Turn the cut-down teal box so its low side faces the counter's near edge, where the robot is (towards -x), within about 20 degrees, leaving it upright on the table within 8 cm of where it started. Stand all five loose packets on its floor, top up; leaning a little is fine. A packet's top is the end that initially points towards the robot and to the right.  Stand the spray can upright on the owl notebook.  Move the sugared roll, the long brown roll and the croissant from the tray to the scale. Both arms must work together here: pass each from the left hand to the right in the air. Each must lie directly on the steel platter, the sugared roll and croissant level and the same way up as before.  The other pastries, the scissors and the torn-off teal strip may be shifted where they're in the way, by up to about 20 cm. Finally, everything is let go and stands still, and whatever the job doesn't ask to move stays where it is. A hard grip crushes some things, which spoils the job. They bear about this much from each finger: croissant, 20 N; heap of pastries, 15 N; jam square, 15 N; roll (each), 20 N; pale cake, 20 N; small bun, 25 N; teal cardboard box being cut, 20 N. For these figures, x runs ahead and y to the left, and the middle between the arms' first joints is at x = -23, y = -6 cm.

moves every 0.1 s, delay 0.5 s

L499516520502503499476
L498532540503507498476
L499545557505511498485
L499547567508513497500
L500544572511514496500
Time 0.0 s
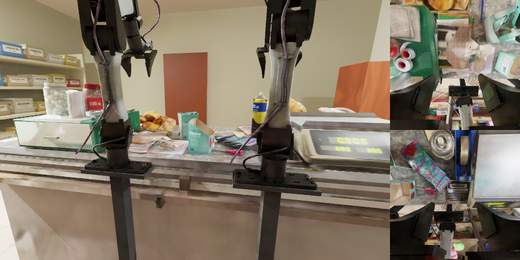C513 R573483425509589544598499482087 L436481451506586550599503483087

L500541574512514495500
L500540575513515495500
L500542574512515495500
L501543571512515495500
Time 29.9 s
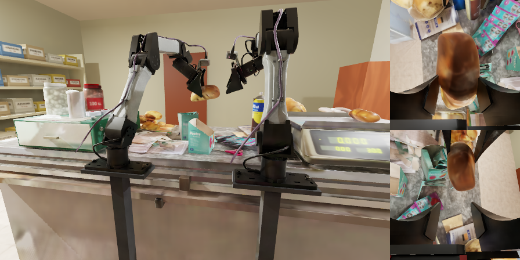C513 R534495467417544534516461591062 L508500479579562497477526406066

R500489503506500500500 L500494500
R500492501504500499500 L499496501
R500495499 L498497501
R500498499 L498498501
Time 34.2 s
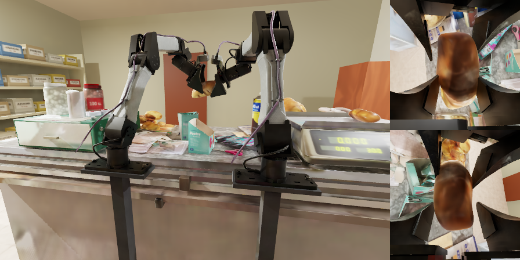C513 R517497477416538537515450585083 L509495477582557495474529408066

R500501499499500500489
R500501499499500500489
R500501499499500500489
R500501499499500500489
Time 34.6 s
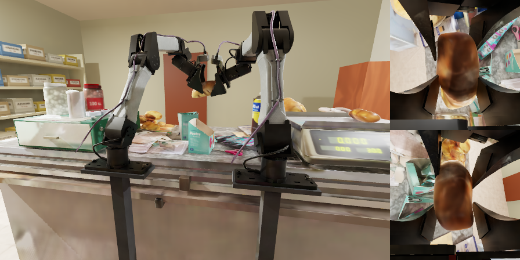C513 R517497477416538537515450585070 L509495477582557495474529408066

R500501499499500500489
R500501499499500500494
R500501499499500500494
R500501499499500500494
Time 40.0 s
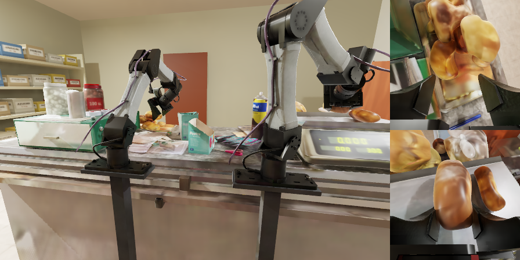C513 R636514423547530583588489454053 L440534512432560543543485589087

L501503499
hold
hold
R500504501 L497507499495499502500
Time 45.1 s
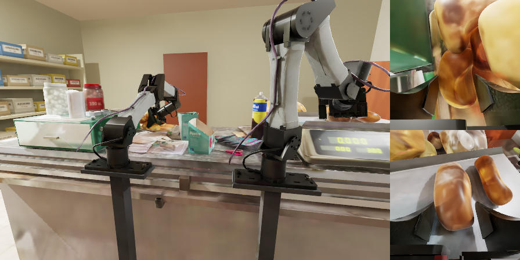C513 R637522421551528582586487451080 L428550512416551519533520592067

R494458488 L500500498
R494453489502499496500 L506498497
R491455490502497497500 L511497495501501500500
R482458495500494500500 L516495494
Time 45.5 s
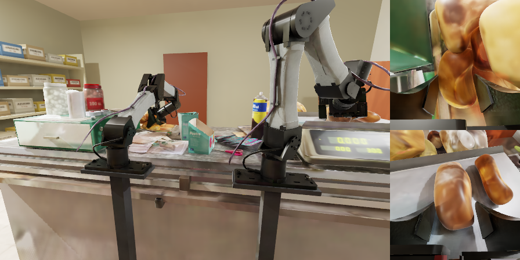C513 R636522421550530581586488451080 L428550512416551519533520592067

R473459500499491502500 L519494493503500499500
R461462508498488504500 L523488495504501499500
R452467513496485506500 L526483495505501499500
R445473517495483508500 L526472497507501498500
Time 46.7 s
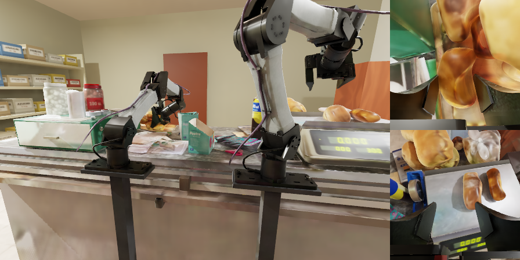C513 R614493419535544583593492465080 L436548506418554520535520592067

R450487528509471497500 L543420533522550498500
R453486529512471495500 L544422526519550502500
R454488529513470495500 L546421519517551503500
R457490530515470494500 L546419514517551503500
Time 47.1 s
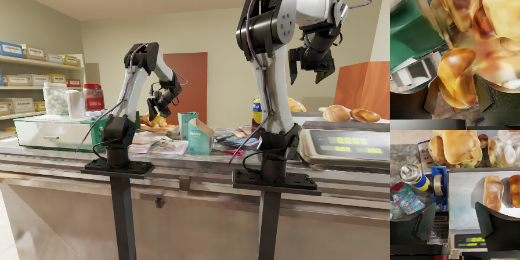C513 R598489425517551584598497482080 L440536496437566541562511578067

R458492531516470494500 L547418511517551503500
R459493532516470494500 L548422507519551504500
R459493532516469494500 L549424504520552504500
R460495533516469494500 L552426502525552503500
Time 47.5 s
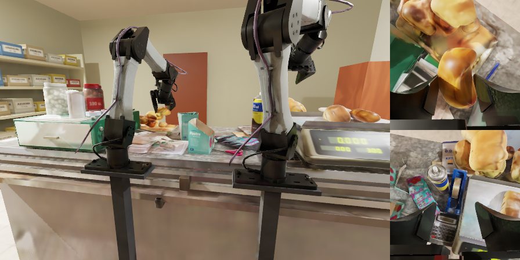C513 R584488431496549587600497506080 L451526497469569566592503540067

R459497532515469495500 L554426500529552501500
R458497531515469495500 L555429499535551499500
R458496530516469495500 L555436497537550498500
R458494529516470495500 L555441499540550496500
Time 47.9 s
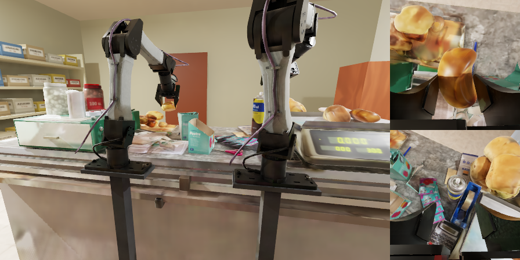C513 R572488438476543587595492531080 L462518494503571570599505491067

R458491529517469495500 L557438501542550495500
R458488529518469495500 L557435501544550493500
R459485529519469496500 L558432499545550492500
R458486527519469496500 L557434497544550491500
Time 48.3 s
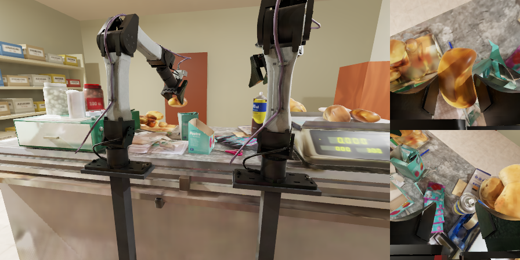C513 R561490447455538581583485554080 L475512487538567564583507444067

R457487526518469497500 L556440495543550492500
R456490524516469498500 L556444495542550492500
R456494521514469498500 L556448494540551492500
R467496511510476500500 L541454496532537493500
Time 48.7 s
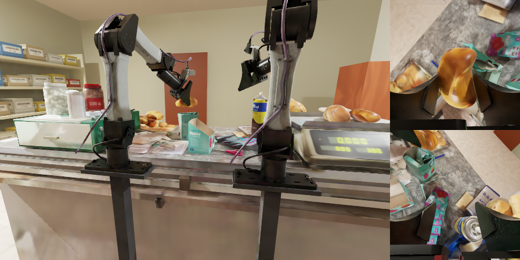C513 R550493455437536569565478572080 L488511481568556548548515414067

R478497502506484502500 L526459499525523493500
R487496495503490504500 L513466501518511494500
R490494496503493505500 L510466507516506494500
R490493497503493506500 L510466510515504494500
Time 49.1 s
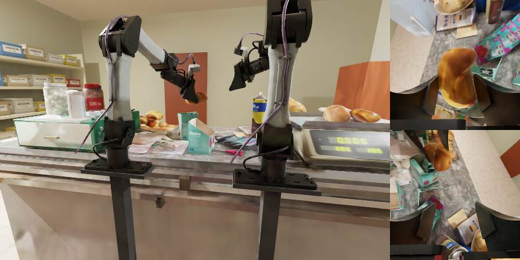C513 R539491464422532554543463583080 L502505477588543521505536407067

R490494498502494506500 L510465511515503494500
R492495499502495505500 L509469511513502494500
R494497500501496504500 L507478508510501496500
R496498501501497502500 L504486507507500497500
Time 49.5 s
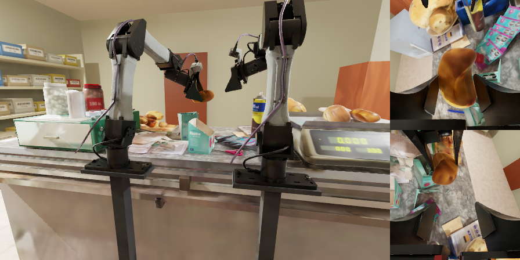C513 R535492467418533546531458586080 L508503473592540505484546413067

R497499502 L502490506505500498500
R499498501 L501492504504499498500
R500498500 L500495503
L500498501
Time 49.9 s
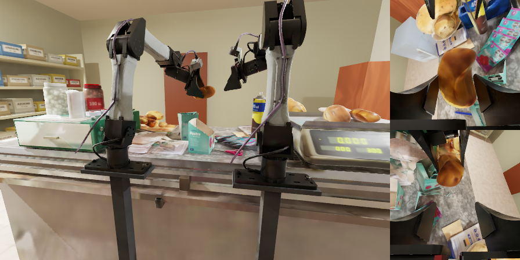C513 R533490466415529543529459586080 L509498475593536505484553417067

hold
L498501498
L498502497
L498502497
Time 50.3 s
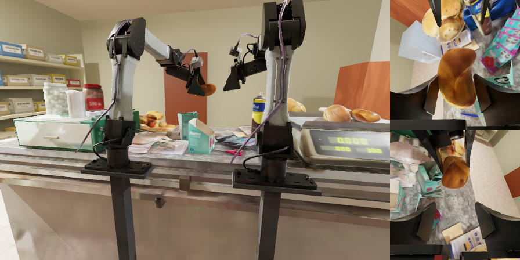C513 R532490466413528541528459587080 L510495476594534506484557420067

L498502498
L498502498
L498501498
L499501498
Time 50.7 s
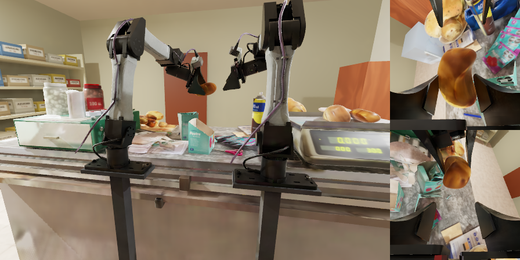C513 R532490466413528541528458586080 L510494477594533507485559421067

hold
hold
hold
hold
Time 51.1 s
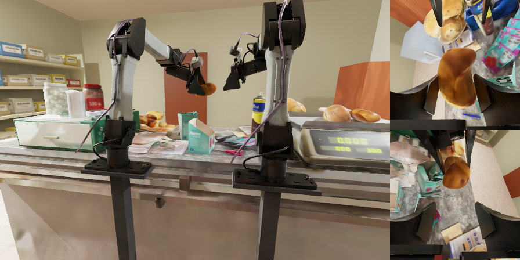C513 R532490466413528541528458586080 L510495477594533507485558420067

hold
R491504504500501500507
R481508508500501500507
R473511512
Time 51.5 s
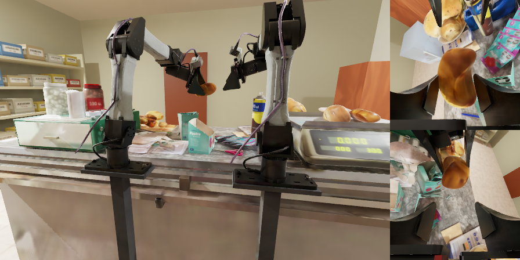C513 R532490466413528541528458586080 L510495476594533507485558420067

R472512513
R477508515501503500500
R481507516501504500500
R482508517501504500500
R481511517500504500500
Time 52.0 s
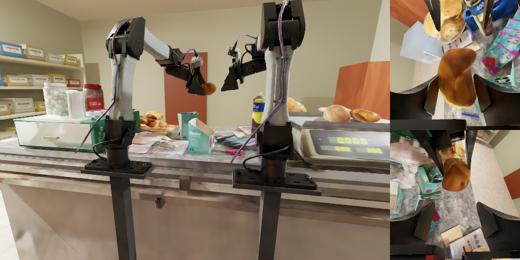C513 R528491467413527540527458587087 L510495476594533507485558420067

R488512514499504500500
R495514511498505500500
R501513509498505500500
R502512507498504500500
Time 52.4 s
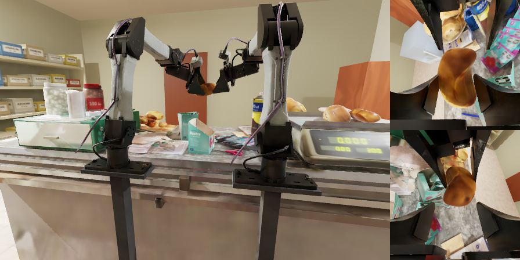C513 R520493469412527539525458587087 L510495476594533507485558420067

R502511506499503500500
R501511505499503500500
R501510504498503500500
R501506503
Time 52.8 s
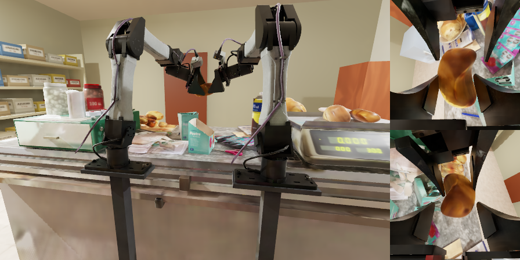C513 R515493472412527539525457586087 L510495476594534507485558420067

R500502502
hold
hold
hold
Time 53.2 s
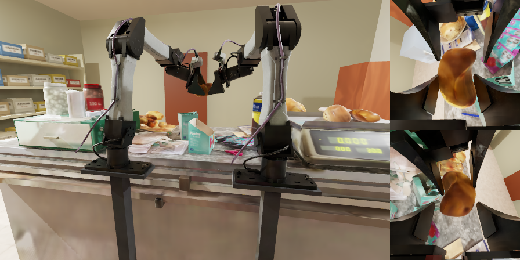C513 R516495473413527541527457586087 L510495476594534507485558420067

R500500499500499500494
R500500499500499500494
R500500499500499500489
R500500499500499500489
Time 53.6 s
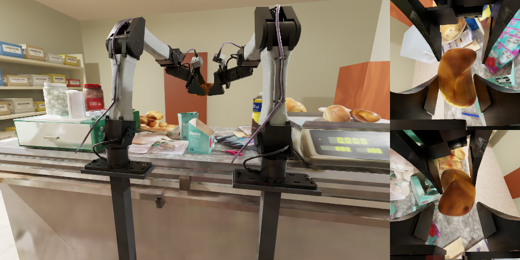C513 R516496474414527543529458586087 L510495476594534507485558420067

R500500499500499499489
R500500499500499500489
R500499499500499500489
R500498499500499500489
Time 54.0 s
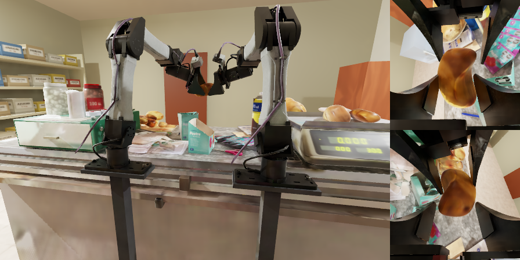C513 R516496474414528542529458586080 L510495476594534507485558420067

R500498499500500500489
R500498499500500500489
R500498499500500500489
R499498499500500500489 L499498502
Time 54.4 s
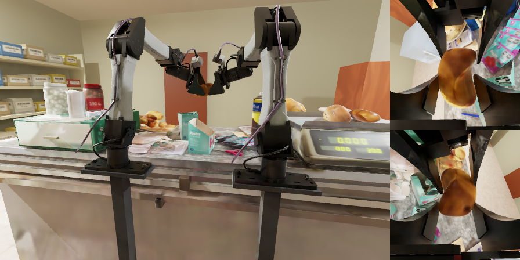C513 R516496474414528542529458586064 L510495476594534507485558420067

R499498499500500500494 L499498502
R499498499500500500494 L499498502
R499498499500500500494 L500498501
R499498499500500500504
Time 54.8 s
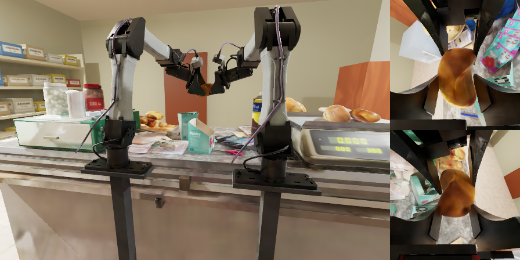C513 R516496474414528542529458586052 L510495476594534507485557420067

R499498499
R499498499
R499498499 L500498501
R500498499
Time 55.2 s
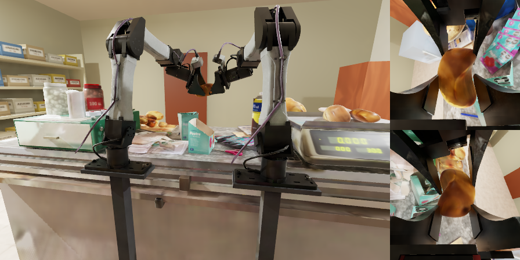C513 R516496474414528542529458586052 L510495476594534507485557420067

R500498499
R499498499
R499498499
R499498499
hold
R500498499
hold
L500499501500500500521
L500499501500500500521
R500498500 L500499500500500500515
R501496502
R501496502
R501496502
R501496502
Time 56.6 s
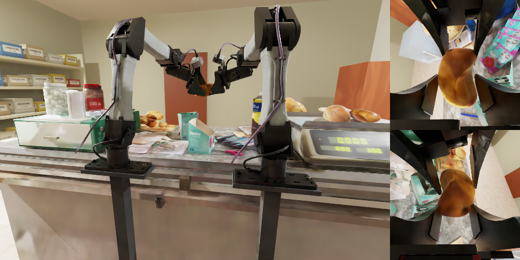C513 R516497473414529542529459587052 L510495476594534507485558420079

R501496502
R501496501 L485496498
R501496501 L470491497
R518485494498510504500 L468487489492493501500
R536474487494520507500 L471484481486487501500
R551466481490529511500 L489486471480483501500
R560466481487535512500 L499498468473479503500
R562476483484537513500 L507511471468476504500
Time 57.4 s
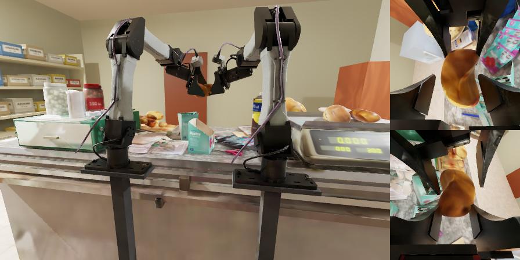C513 R516497473414529542528460587052 L509494476594534507485558420087

R563486483481538514500 L510517476467474504500
R569499481480539515500 L509517479467471504500
R573509476479540515500 L508514480469470504500
R578518472480541514500 L514513479470469503500
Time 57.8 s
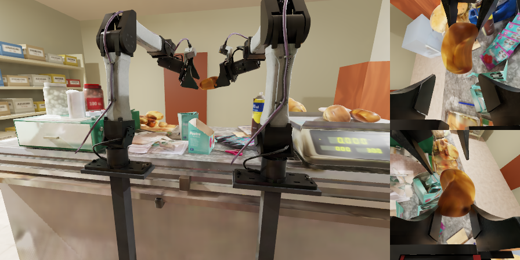C513 R522488469418525551540462583052 L502486474593533514493556417087

R580522469481541513500 L518516478470468503500
R582525468483541512500 L528523480476472501500
R583526467483541512500 L535528485481475500500
R582530466485541512500 L541532491489480499500
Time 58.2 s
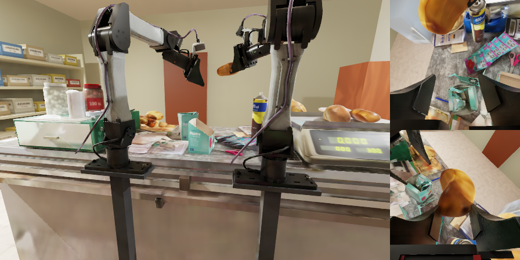C513 R544473461441521578573474563052 L507486463588541523511529405087

R581532465486541512500 L546533499495483497500
R576544465491540511500 L551536504498486496500
R572557465495540509500 L554539507499487496500
R560574471500536506500 L555538506501488495500
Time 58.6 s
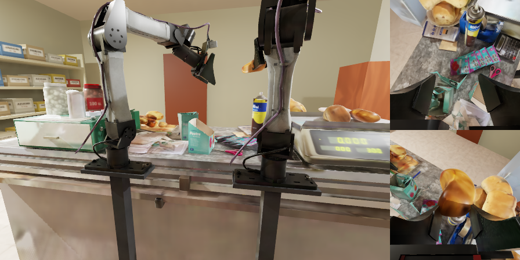C513 R568472450473525593594486531052 L517488453582549530530507405087

R555574478506533501500 L556534505502488494500
R551570483511530496500 L556532504503489494500
R552562485514530493500 L556532504503489494500
R542530492513523491500 L538523507502490495500
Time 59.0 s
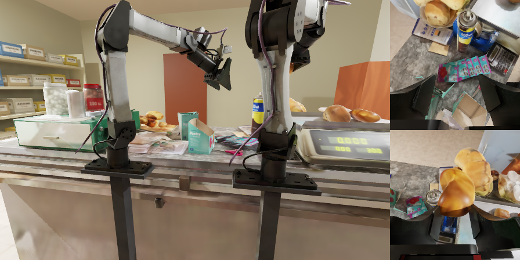C513 R589476441503532595600495498051 L530493447580550534538502408087

R533502498512516490500 L522509511502491494500
R526483502510511491500 L510495514502492494500
R519488500507508494500 L506492514503493494500
R514499497503507498500 L505495512502494496500
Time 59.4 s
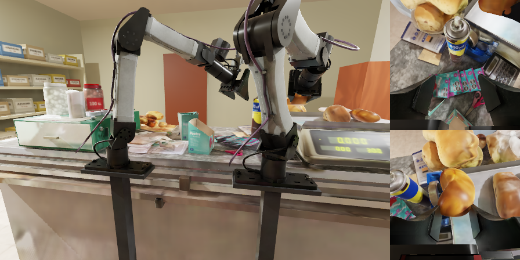C513 R602509430530538587594503466051 L549505444579548538542501409087

R512504496502506500500 L504497511501495497500
R509506497500505501500 L503500509501496498500
R506508497500504501500 L503502506500497499500
R502505499 L501506504
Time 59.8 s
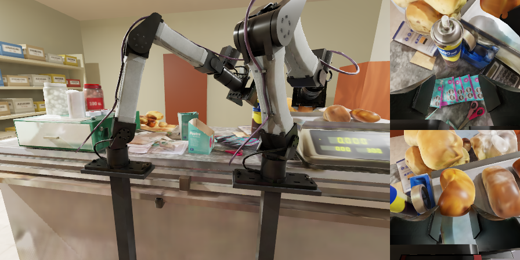C513 R608513429542528586590500456051 L556511443579546540545501411087

R500502499 L500505502
L500502501
L500500500
hold
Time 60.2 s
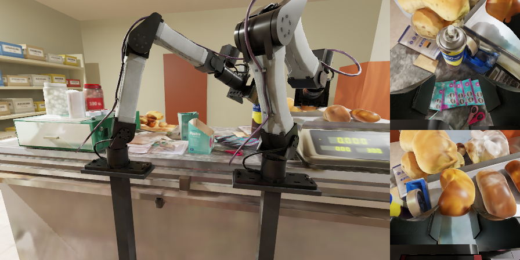C513 R611512429546525585588500452051 L557508444579543544548501412087

hold
hold
hold
R499505501 L509506507
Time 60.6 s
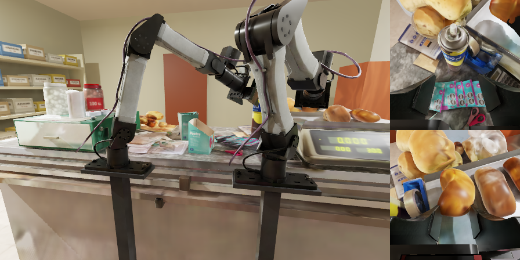C513 R612513428548525584587500450051 L557509445578543545550501413087

R499510501 L520510514500501500500
R499515501 L526514518
R500517500 L526516518
R500515501 L524513515
R500513501 L524509512
R500512502 L523508511
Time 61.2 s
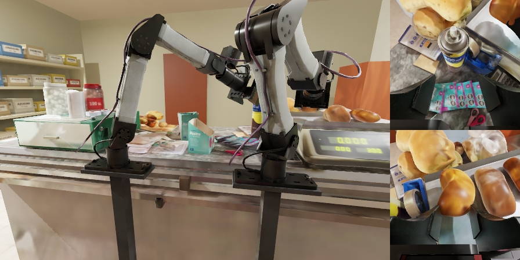C513 R612513428548525584587500450051 L558509446578543545550501413087

R501512501 L522510510
R501507502 L514508506
R500504501 L506507502
R499504500 L501504499
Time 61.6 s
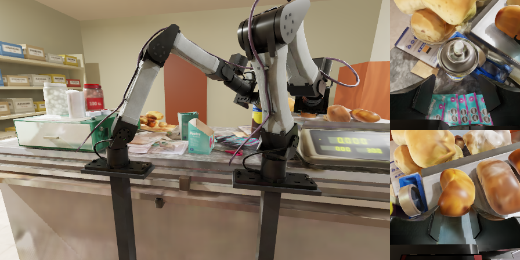C513 R611519428548527584587501450051 L566515452577544546551501414087

R499503500 L501502498
R499503500 L501502498
R498504500 L500502498
R498503500 L500502498
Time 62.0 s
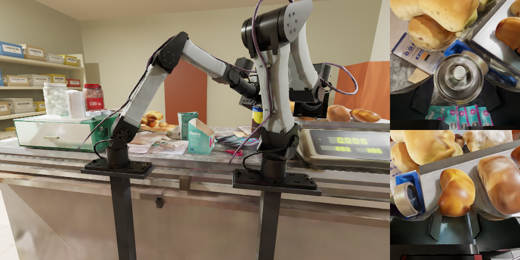C513 R612522428548525584587500450051 L574517457578543546551501414087

R499503500 L500503498
R499503500 L500503498
R499503500 L500503499
R499503500 L500503499
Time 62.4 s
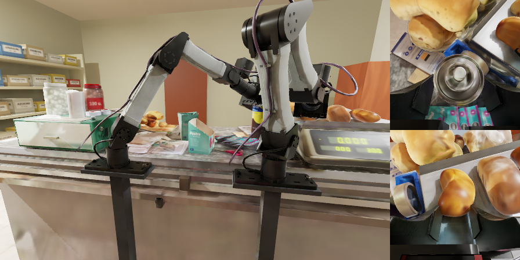C513 R612522428548524584587500450051 L574517457578542546551501414087

R499502499 L499502500
R500502499 L499502500
R499502499
R499502500
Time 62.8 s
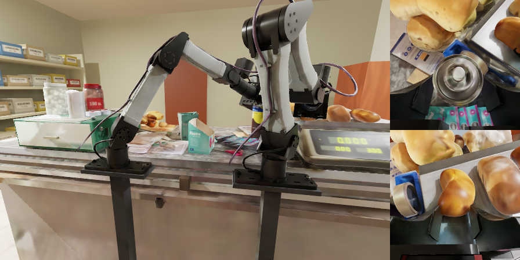C513 R612523428548524584587500450051 L574517456578542545550500413087

R499502500
R500502499
R500502499
hold
R499502500
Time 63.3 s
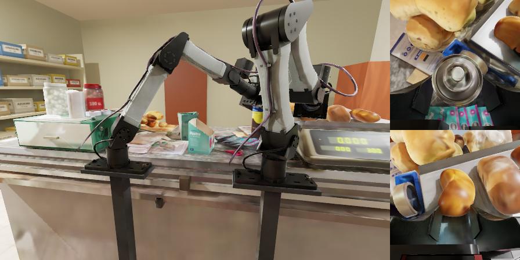C513 R612523428548524584587500450051 L574518456579543545549501413087

R499502500499500501528 L499501499500499500460
R500502500499500501528 L499501499500499500460
R500501499499500501519 L499501500500499500460
L499502500500499500460
L499501500500499500460
L499502500500499500460
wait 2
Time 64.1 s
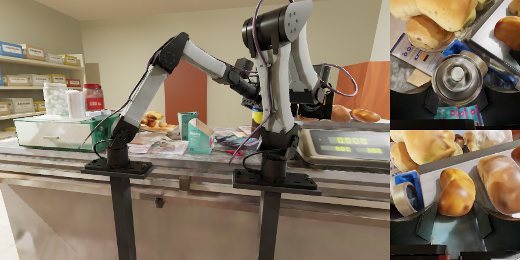C513 R612523428548525584587500450077 L574518456579543545549501413060

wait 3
R498490497
R496481494 L499502499
R495473491 L498488499
R496466491 L498475499
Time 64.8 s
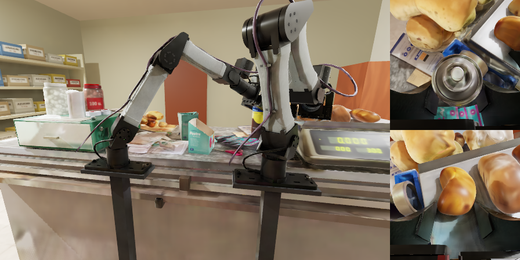C513 R612524428548525584587500450078 L574518456579542545549501413061

R497465491502499498500 L496456498
R495467492 L494439497
R492469492500497499500 L492418497
R489468492499496499500 L492399497504500494490
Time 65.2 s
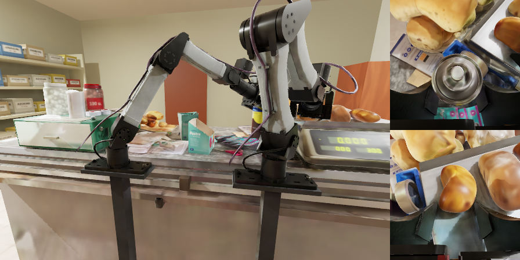C513 R611523427548528584587501450078 L574518456579542545549501413061

R486470490496493500500 L474395497505498491490
R484472489493492501500 L455400497505496491490
R480478488490489503500 L432414498504494493490
R475484487487487505500 L418418501505492492490
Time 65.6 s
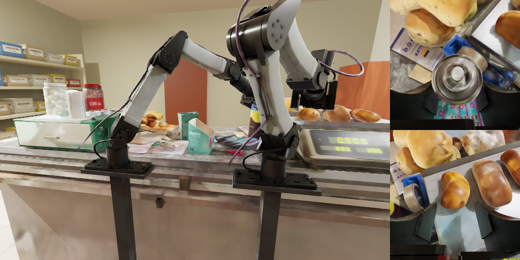C513 R610513423550527582585501448078 L572515455575550543550501413061

R469489485484484507500 L413423502506490491490
R464491485481481508500 L415428501506491490490
R453497489480477507500 L416437502507489490490
R445504492479473508500 L415446503507487491490
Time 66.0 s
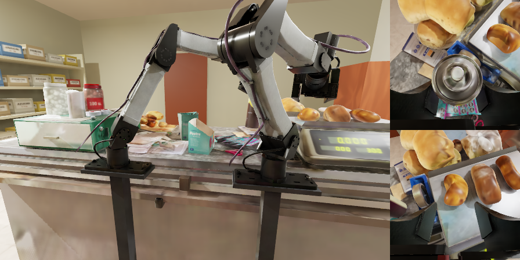C513 R607504420547531582587500450078 L566499454574551544551501414061

R432514501481469506500 L413455504507485492490
R424516509483465504500 L413460505507484493490
R422517514487464501500 L412462505508483493490
R427514515489467498500 L412464506508482493490
